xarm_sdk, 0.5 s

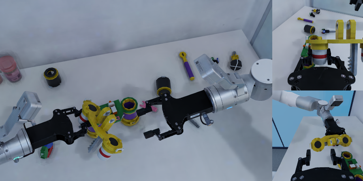R 456 -84 214, -7 98 -18, 100 8 0, 46. L 532 51 144, 31 -93 -21, -94 -33 9, 30. Camera 205 -3 744, 53 -12 -84, -21 -98 0
right.set_servo_cartesian([455.6, -83.5, 214.5, 179.6, -79.9, 94.7])
right.set_gripper_position(558)
left.set_servo_cartesian([532.0, 51.4, 143.7, 157.9, -76.7, -48.9])
left.set_gripper_position(362)

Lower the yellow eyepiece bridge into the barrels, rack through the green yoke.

right.set_servo_cartesian([455.5, -83.6, 214.4, 179.7, -79.9, 94.6])
right.set_gripper_position(552)
left.set_servo_cartesian([511.9, 14.1, 156.5, 163.9, -82.1, -64.2])
left.set_gripper_position(0)
